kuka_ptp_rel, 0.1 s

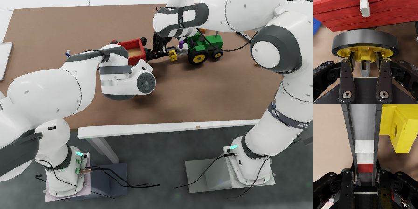R joints 36 13 -1 -120 28 139 95, 460 -15 70, -7 33 -94, -98 -19 0, 33. L joints 5 -23 -70 -152 33 142 -93, 327 136 63, 56 32 -76, 22 -95 -23, 41. Camera -235 17 914, 44 -3 -90, -6 -100 0

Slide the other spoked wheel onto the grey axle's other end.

R: GRIP(0.5)
L: PTP_REL {A1 0.47, A2 0.57, A3 -0.10, A4 0.20, A5 0.10, A6 0.10, A7 0.16}
L: GRIP(41.2)
